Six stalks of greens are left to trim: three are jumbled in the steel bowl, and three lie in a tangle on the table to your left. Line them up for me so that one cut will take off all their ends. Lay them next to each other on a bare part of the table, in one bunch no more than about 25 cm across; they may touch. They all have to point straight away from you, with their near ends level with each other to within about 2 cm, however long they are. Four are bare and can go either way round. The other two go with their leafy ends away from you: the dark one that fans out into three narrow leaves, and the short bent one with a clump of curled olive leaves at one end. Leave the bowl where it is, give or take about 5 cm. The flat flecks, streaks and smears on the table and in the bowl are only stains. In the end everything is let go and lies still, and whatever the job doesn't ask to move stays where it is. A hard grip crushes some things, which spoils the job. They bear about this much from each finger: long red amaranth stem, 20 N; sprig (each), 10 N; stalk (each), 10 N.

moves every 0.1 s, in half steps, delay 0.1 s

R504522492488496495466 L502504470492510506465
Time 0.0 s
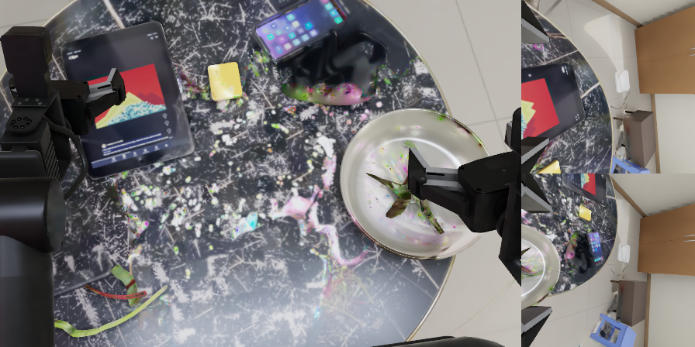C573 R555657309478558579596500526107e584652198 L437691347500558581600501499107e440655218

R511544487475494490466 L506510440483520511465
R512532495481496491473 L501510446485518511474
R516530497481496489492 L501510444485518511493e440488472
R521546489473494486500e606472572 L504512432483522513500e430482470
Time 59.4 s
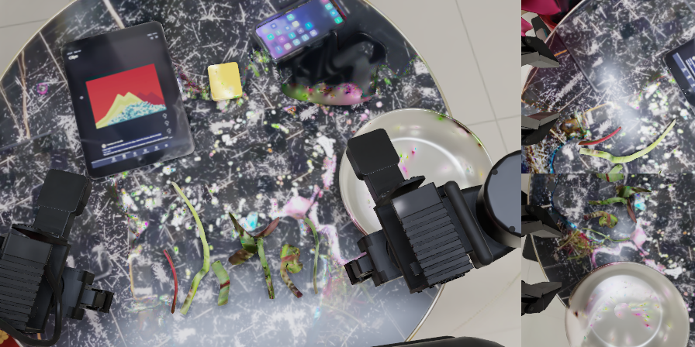C573 R540691276499600500594501535059e619606267 L441699267499600500598501479060e384602227

hold
hold
hold
hold
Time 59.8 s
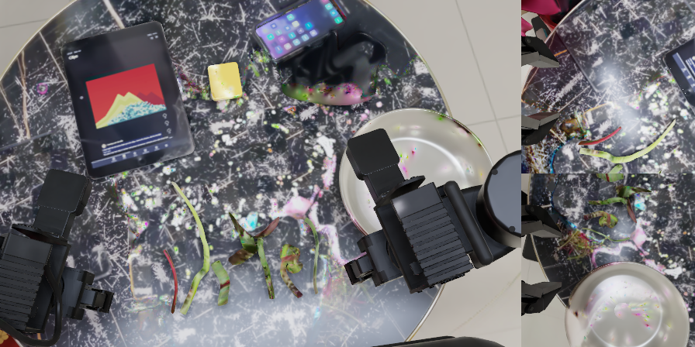C573 R540691276499600500594501535059e619606267 L441699267499600500598501479060e384602227

hold
hold
hold
hold
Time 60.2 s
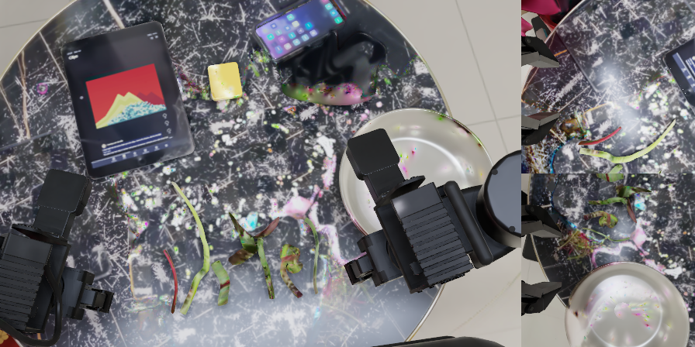C573 R540691276499600500594501535059e619606267 L441699267499600500598501479060e384602227

done
